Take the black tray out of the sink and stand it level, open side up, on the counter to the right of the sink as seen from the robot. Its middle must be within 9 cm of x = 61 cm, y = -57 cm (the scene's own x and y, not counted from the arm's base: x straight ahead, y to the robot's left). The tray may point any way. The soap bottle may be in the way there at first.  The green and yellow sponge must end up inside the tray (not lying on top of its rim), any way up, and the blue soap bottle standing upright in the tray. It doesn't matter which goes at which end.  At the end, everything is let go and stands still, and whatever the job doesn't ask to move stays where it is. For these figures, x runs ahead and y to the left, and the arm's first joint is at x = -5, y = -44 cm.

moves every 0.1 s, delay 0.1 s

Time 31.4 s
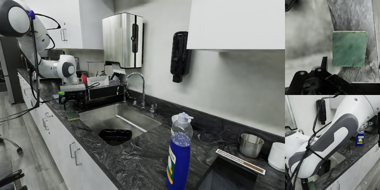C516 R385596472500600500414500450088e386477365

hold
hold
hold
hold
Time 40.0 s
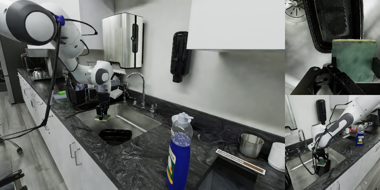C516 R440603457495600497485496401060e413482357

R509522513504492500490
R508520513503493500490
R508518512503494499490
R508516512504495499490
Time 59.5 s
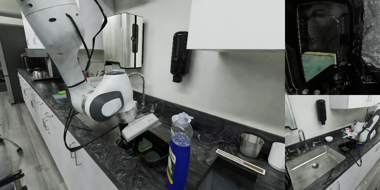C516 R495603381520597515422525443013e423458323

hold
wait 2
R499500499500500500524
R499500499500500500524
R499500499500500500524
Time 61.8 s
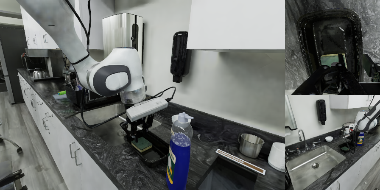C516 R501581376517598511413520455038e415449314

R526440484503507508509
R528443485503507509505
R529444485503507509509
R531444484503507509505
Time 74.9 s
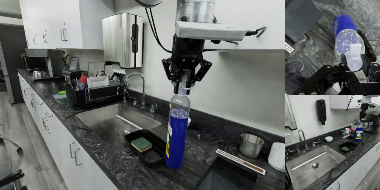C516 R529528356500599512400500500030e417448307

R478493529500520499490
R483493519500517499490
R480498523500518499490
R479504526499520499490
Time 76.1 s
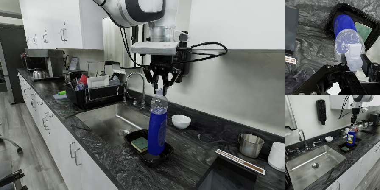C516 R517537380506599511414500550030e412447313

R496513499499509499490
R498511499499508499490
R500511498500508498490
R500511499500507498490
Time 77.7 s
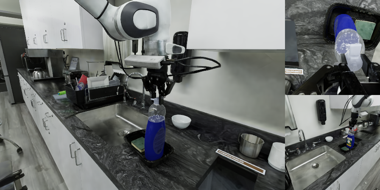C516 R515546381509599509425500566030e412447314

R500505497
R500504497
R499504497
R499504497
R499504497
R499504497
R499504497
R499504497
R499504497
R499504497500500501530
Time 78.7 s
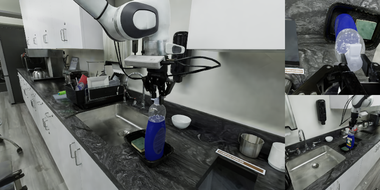C516 R516546381510599509425501566030e412447314

R499504497500500501530
R499504497500500501530
R498502500500500501523
R498499504501499500515
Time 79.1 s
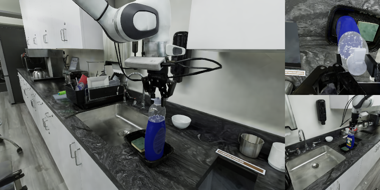C516 R516547379509599508426502567049e412447314

R498498506501499500506
R498498506
R498498505
R499498503
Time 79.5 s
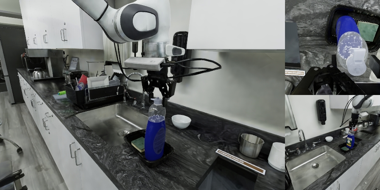C516 R516547379509599508425502567060e412447314

R499498502
R500498501
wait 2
R499488499
R497478498
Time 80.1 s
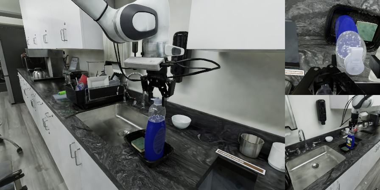C516 R515547380510599508425502566060e411447314

R491463493500500501512
R483453488500500502512
R475448483500500502526
R468448479500500502517
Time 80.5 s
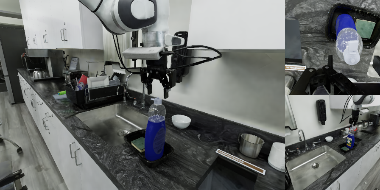C516 R514538379511599508425503566071e408445312

R473464483500500502516
R478482487500499502508
R485498491
R490506494500499503500
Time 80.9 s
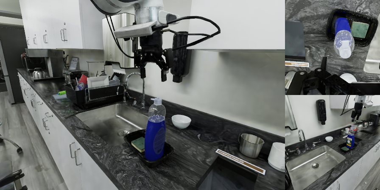C516 R510525376512599509426503567088e400441308

R492508496500499503500
R494506496500499503500
R495503497
R497501498
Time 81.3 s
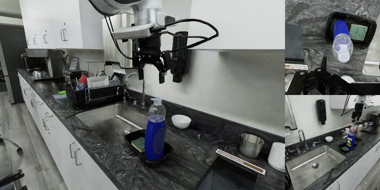C516 R508527375510599508425502566088e400441308

R498499499
hold
hold
hold
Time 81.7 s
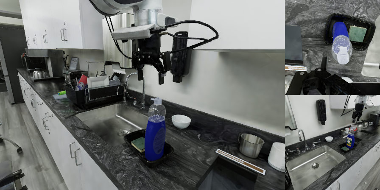C516 R507527375509599508425501566088e400441308

hold
hold
hold
hold
hold
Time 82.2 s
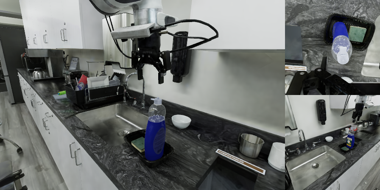C516 R507527374509599508425501566088e399441308

hold
hold
hold
hold
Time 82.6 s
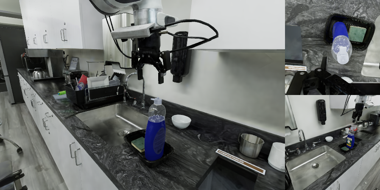C516 R507527374509599508425501566088e399441308

hold
hold
hold
hold
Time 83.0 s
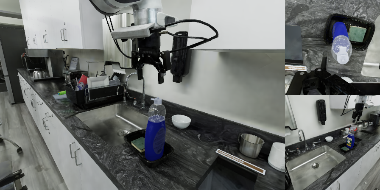C516 R507527374509599508425501566088e399441308

hold
hold
hold
hold
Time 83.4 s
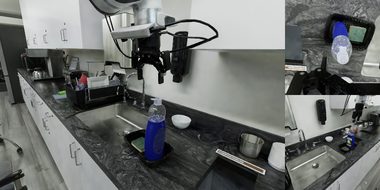C516 R507527374509599508425501566088e399441308

done
